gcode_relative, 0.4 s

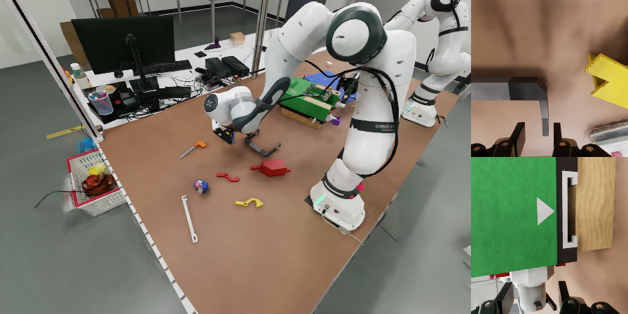R 305 -82 91, -19 91 -36, 8 -35 -93, 49. L 482 568 74, 5 -65 -76, 100 7 0, 32. Camera -50 1170 752, 47 -48 -74, -66 -75 7

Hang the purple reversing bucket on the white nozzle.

T1 G91 G1 X24.8 Y-49.2 Z13.0 A-4.8 B10.1 C-6.2 S55.3
T2 G91 G1 X0.0 Y0.0 Z0.0 A0.0 B0.0 C0.0 S32.1
